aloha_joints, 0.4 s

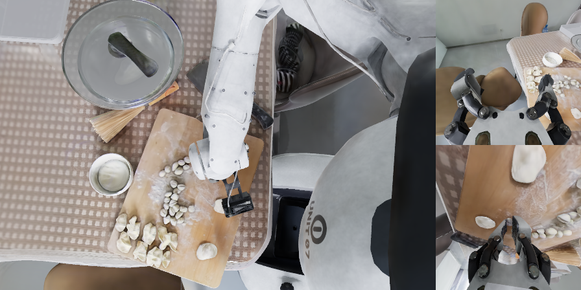R joints 0 -59 -34 -111 -38 -23 58, 271 -114 13, 0 0 -100, 89 46 0, 10. L joints 127 -79 -94 -136 78 -3 -15, 357 247 209, 96 -14 -24, -15 -99 0, 120. Camera 252 6 910, 3 -20 -98, -99 -15 0
[2.217, -1.373, -1.637, -2.379, 1.363, -0.057, -0.255, 1.00, 0.001, -1.030, -0.595, -1.936, -0.668, -0.406, 1.013, 0.08]

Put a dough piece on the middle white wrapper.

[2.217, -1.373, -1.637, -2.379, 1.363, -0.057, -0.255, 1.00, 0.034, -1.015, -0.584, -1.974, -0.635, -0.410, 1.039, 0.08]
